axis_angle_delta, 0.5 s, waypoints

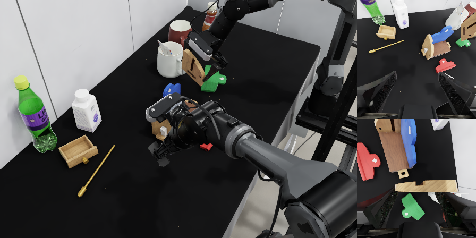R 363 -141 124, 36 27 -89, 92 -24 30, 86. L 266 162 152, 47 -31 -83, -37 -92 13, 99. Camera -2 635 787, 33 -61 -72, -88 -48 0

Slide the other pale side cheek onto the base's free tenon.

right position: -1.4 -0.2 -4.7; rotation: -0.18 0.94 0.30 16.7; gripper: 4.5
left position: -0.2 1.5 -0.8; rotation: 0.59 -0.56 -0.58 10.3; gripper: 10.0
